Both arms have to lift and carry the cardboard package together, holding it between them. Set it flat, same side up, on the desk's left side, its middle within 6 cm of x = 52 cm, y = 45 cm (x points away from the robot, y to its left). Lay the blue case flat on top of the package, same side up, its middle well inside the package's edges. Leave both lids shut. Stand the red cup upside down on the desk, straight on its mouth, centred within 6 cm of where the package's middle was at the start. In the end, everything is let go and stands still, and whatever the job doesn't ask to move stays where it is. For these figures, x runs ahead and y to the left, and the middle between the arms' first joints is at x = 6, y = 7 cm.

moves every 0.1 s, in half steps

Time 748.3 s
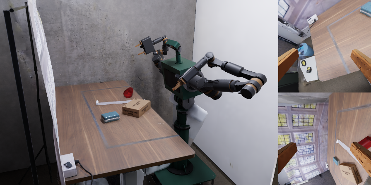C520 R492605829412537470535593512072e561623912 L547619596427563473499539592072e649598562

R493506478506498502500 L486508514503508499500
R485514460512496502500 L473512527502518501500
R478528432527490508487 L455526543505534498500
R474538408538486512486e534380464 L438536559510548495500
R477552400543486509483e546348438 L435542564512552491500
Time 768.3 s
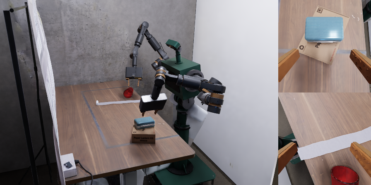C520 R485664748495586450401501511071e510551839 L511655587485586548595499532070e597609552

R482510621511502500500
R481514623511504500500
R484518620509504499500
R484522620510504497500
R483524617511504500500e541510547
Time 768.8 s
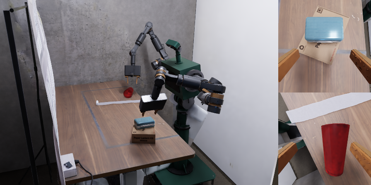C520 R481670781496591460401501512071e521554857 L511655587485586548595499532070e597609552

R485524607508502501500e534512542
R487524595507502498500
R491520571
R494512547
R496506522
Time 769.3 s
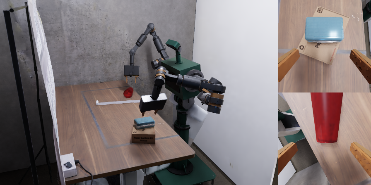C520 R479675801496593464401501513071e526557866 L511655587485586548595499532070e597609552

R498502506
hold
hold
R496512492
R492526487
R492546482500498500500
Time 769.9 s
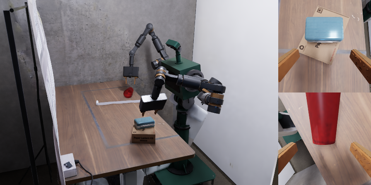C520 R477679800494593464401499514071e521558865 L511655587485586548595499532070e597609552

R492562476
R498562476
R499558478
R501542485
R503526491
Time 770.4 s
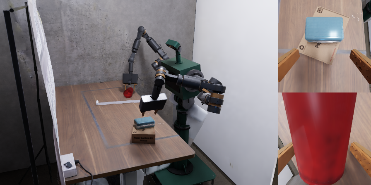C520 R475692794495593464401500513071e504564862 L511655587485586548595499532070e597609552

R501514496
R502504501
hold
hold
R500500500500500500495
R500500500500500500495
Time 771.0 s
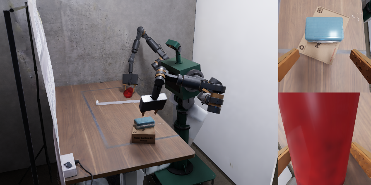C520 R476693794495593463401500513068e502564862 L511655587485586548595499532070e597609552

R500500500500500500489
R500500500500500500489
R500500500500500500489
R500500500500500500495
R500500500500500500495
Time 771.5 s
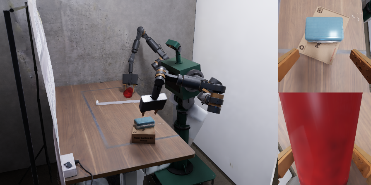C520 R476693794495593463401500513061e503564861 L511655587485586548595499532070e597609552

R500486500500500500495
R500470500500500500505
R499448497505508493500
R499430496507514486500
R498422487511522474500
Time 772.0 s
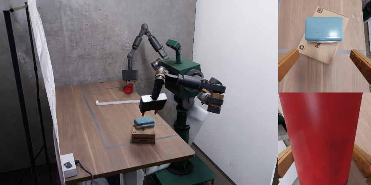C520 R477681793503594467403511521061e511556854 L511655587485586548595499532070e597609552

R501420479515532465500
R502430465517532464500
R504436453517532464500
R507452439517532464500
R511466429516532461500
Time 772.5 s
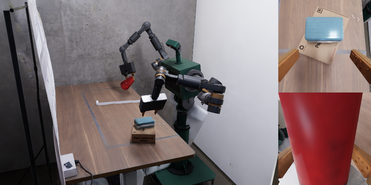C520 R480663780529593476425538554062e512550828 L511655587485586548595499532070e597609552

R513480424516534461500
R514490420516534461500
R517496419516532461500
R514502420516532461500
R514504420516532461500
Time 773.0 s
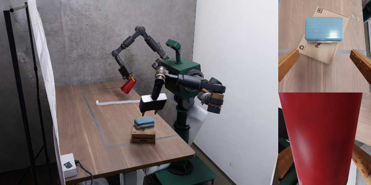C520 R484660758555580475465549580062e500557806 L511655587485586548595499532070e597609552

R515504418516532461500
R515502418516532461500
R517502419515534459500
R515502416515534459500
R517502419516532461500
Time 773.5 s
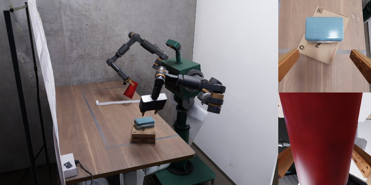C520 R488660735572559464513540591062e488570793 L511655587485586548595499532070e597609552

R515502418516534461500
R517502419514534460500
R517502417514534460500
R515502418515532459500
R516502414514532460500
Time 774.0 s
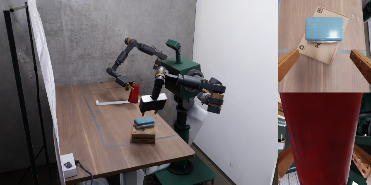C520 R491660711576536446553514583062e482581785 L511655587485586548595499532070e597609552

R517500411516532461500
R516518425509518476500
R514536437503506492500
R509538463
R505534487
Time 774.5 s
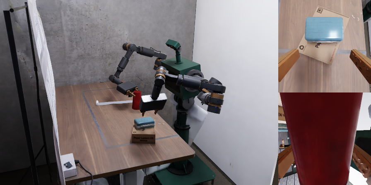C520 R495666695574528438564501577062e480589778 L511655587485586548595499532070e597609552

R501518496
hold
hold
hold
R500512500
R500524500
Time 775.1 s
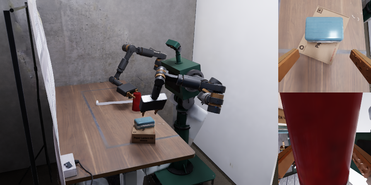C520 R495669695573528438564501577062e479592777 L511655587485586548595499532070e597609552

R500520500
R502512501
R500506500
hold
hold
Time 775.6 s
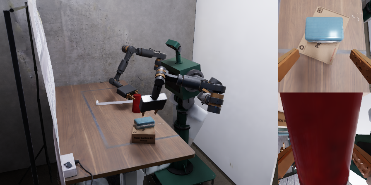C520 R495671695573528438564501577062e478594777 L511655587485586548595499532070e597609552

hold
hold
R500500500500500500514
R500500500500500500511
R500500500500500500505
hold
